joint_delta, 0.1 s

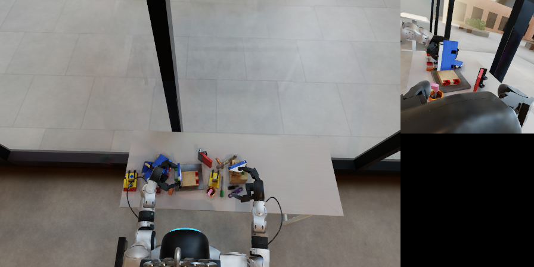R joints 3 -32 -8 -4 17 8 4, 308 -200 144, 43 90 -11, 89 -40 23, 100, tips -25 25 128, -31 139 123, -51 43 53. L joints -23 3 7 24 21 9 -19, 346 61 81, 7 -97 -25, 100 7 1, 66, tips 22 40 128, 21 113 127, 47 33 51. Camera 31 -30 1110, 45 -1 -89, 0 -100 2

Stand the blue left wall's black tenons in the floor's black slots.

L501498497491504515504516t500495500i501502500
